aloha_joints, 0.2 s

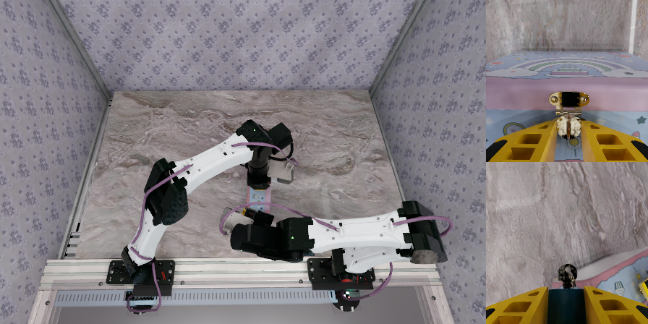R joints 87 72 50 -35 36 1, 113 -7 167, 61 41 -68, 79 -38 48, 24. L joints -55 123 117 -77 4 39, 244 -63 141, 0 -12 -99, -100 8 -1, 17. Camera -160 -1 958, 50 -1 -86, -1 -100 0
[-0.955, 2.144, 2.033, -1.348, 0.067, 0.687, 0.19, 1.523, 1.259, 0.875, -0.607, 0.628, 0.023, 0.26]

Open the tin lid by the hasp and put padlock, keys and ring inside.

[-0.866, 1.942, 1.724, -1.133, 0.197, 0.764, 0.16, 1.523, 1.259, 0.875, -0.607, 0.628, 0.023, 0.14]
